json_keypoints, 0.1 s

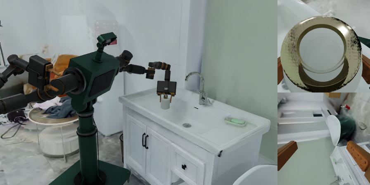R 261 -503 452, 96 0 -28, -28 2 -96, 72. L 471 334 101, 21 -67 -71, -95 -31 1, 65. Base. Camera 1112 -1356 819, -43 84 -34, 89 45 0
{"right": {"points": [146.0, -502.8, 484.8, 274.0, -504.3, 495.9, 248.7, -502.0, 407.6]}, "left": {"points": [445.5, 414.7, 185.6, 430.6, 320.7, 101.0, 511.7, 347.1, 100.4]}, "base": [0.0, 0.0, 0.000]}

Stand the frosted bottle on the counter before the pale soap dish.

{"right": {"points": [145.9, -502.9, 484.8, 274.0, -504.5, 495.9, 248.6, -502.2, 407.6]}, "left": {"points": [445.6, 414.8, 185.5, 433.5, 321.6, 101.0, 508.7, 346.1, 100.2]}, "base": [7.6, -7.1, -0.004]}
